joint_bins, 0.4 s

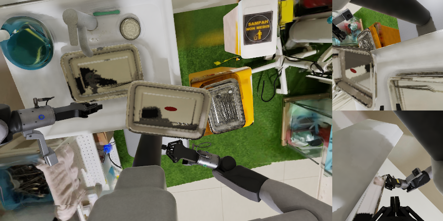R joints 27 82 -115 -117 -102 48 -37, 132 -95 88, 41 91 0, -65 29 70, 0. L joints -109 58 128 -103 29 -54 -10, 334 110 132, -12 -63 -76, 14 75 -64, 23. Camera 508 -149 747, -33 4 -94, -10 -99 -1

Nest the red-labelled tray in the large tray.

128 128 128 128 128 128 128 0 148 102 118 117 116 163 116 88
